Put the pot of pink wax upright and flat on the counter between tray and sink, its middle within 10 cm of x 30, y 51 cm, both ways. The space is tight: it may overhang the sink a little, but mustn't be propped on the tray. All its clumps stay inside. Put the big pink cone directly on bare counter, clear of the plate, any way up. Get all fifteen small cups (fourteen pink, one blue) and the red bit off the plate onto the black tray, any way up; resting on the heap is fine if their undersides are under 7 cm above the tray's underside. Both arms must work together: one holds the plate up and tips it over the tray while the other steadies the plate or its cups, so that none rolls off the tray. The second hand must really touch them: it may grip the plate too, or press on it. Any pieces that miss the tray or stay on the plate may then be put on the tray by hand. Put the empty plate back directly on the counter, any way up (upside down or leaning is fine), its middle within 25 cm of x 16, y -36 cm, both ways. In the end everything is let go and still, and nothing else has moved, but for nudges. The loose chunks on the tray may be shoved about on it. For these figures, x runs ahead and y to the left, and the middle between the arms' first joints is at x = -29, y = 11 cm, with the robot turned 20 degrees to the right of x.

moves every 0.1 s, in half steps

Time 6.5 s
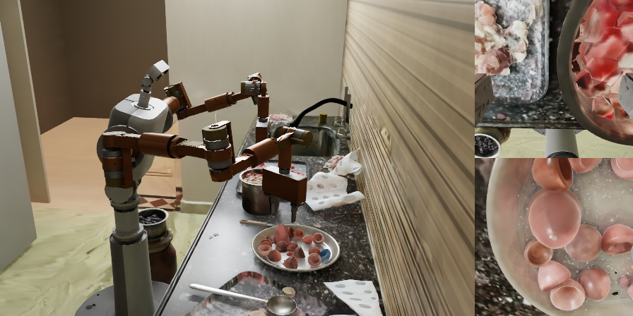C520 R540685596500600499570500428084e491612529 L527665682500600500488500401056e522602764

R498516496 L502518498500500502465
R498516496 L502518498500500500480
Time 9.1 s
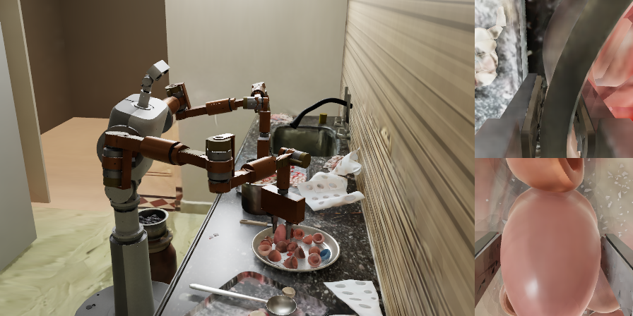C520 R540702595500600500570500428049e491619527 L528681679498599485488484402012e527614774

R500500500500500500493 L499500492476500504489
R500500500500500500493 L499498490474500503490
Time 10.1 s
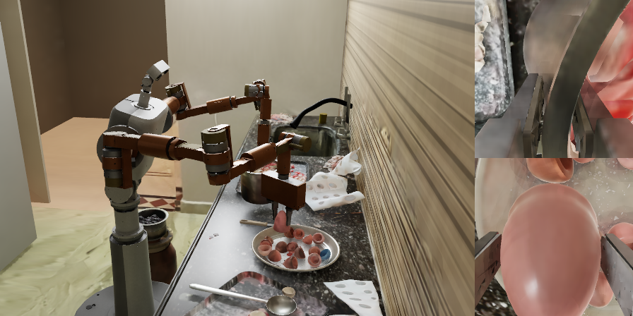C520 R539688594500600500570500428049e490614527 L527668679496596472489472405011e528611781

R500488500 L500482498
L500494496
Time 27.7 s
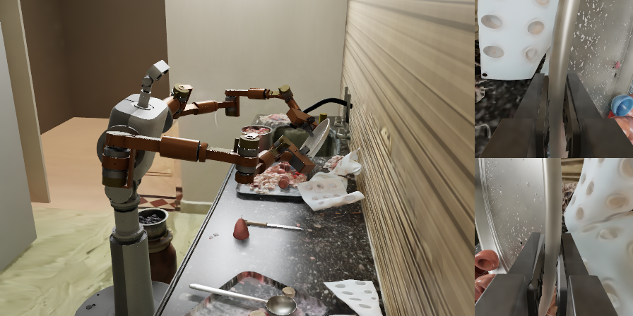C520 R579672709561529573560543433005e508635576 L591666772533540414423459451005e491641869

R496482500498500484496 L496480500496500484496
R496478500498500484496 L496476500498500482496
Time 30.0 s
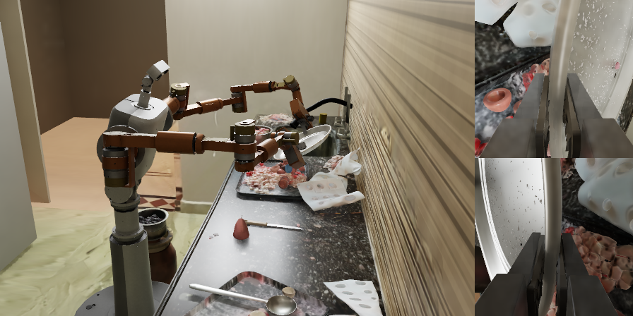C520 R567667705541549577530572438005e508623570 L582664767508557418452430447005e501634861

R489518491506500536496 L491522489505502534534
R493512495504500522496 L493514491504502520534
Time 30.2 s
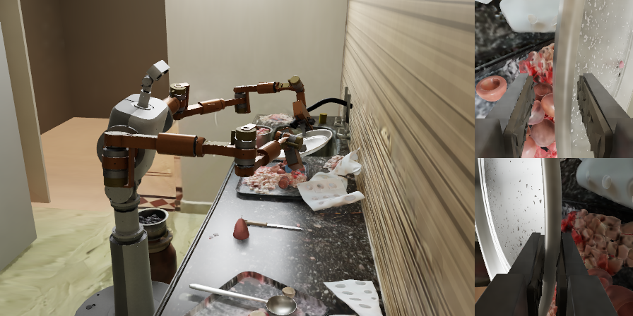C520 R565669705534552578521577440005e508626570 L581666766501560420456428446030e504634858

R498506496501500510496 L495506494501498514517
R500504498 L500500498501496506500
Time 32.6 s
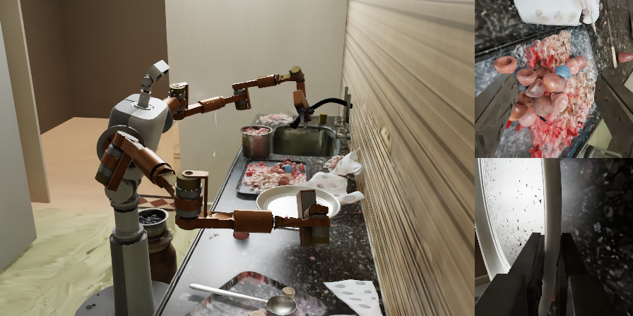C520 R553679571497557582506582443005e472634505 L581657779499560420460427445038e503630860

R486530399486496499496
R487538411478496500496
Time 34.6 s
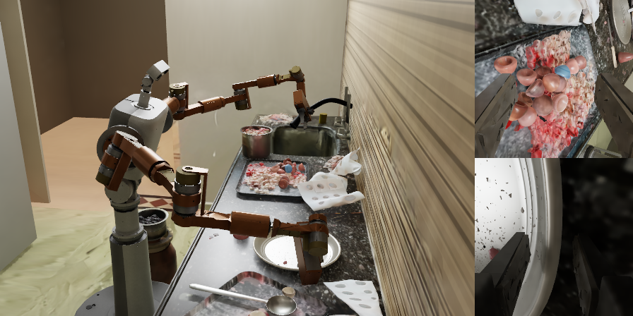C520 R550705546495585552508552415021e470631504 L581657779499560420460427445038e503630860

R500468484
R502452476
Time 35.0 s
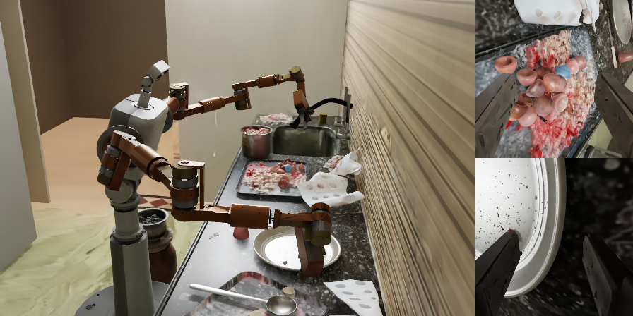C520 R550693541495585552509552415034e470627504 L581657779499560420460427445038e503630860

R503436488500500500510
R501454494500500500507
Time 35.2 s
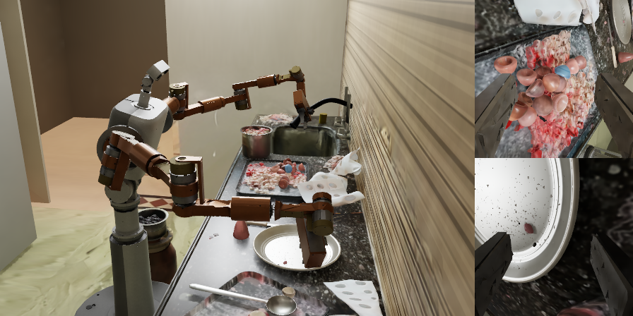C520 R550687540495585552509552415040e470625504 L581657779499560420460427445038e503630860

R502478498
R500496500
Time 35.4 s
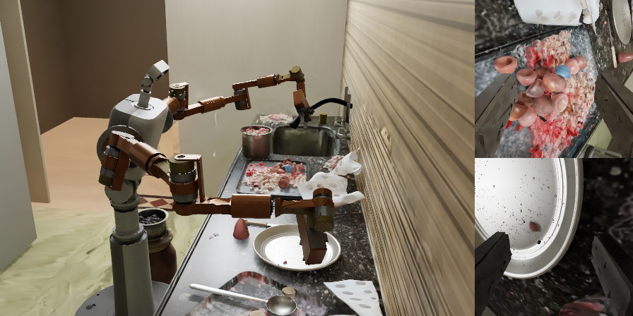C520 R551684540495585552509552415042e471624504 L581657779499560420460427445038e503630860

hold
hold
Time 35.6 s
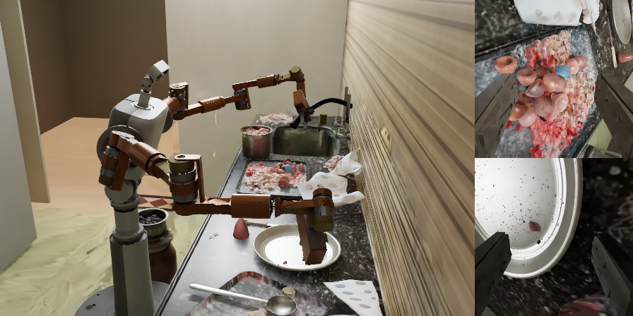C520 R551684540495585552509552415042e471624504 L581657779499560420460427445038e503630860

hold
hold
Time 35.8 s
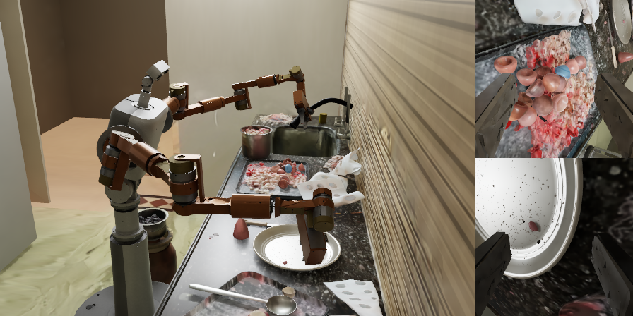C520 R551684540495585552509552415042e471624504 L581657779499560420460427445038e503630860

hold
hold
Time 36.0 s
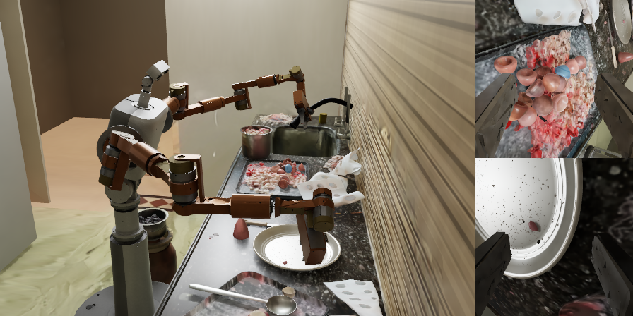C520 R551684540495585552509552415042e470624504 L581657779499560420460427445038e503630860

hold
hold
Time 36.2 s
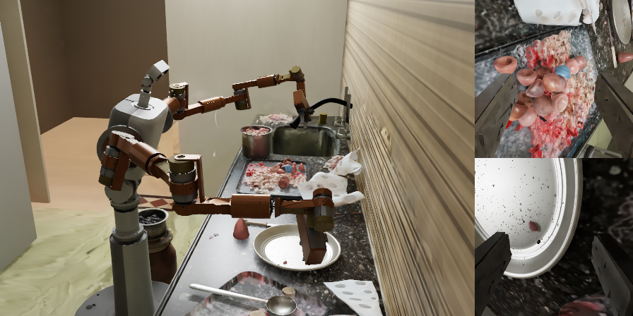C520 R551684540495585552509552415042e470624504 L581657779499560420460427445038e503630860

hold
hold
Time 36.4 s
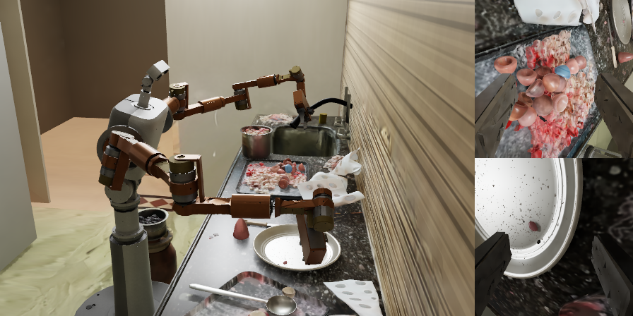C520 R551684540495585552509552415042e470624504 L581657779499560420460427445038e503630860

hold
hold
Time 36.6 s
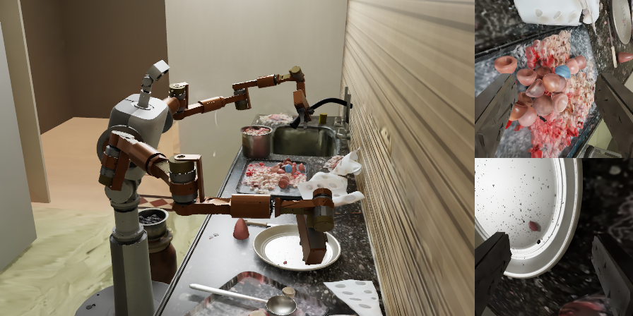C520 R551684540495585552509552415042e470624504 L581657779499560420460427445038e503630860

done
